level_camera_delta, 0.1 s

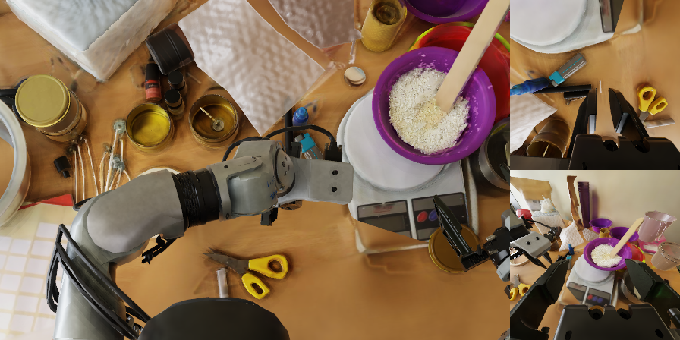R 252 775 143, -40 30 86, 91 2 41, 82. L 53 902 156, 28 96 -3, -8 -1 -100, 17. Camera 954, 0 98 21, 100 0 0

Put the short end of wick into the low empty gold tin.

R500500500 L500501500501500500499
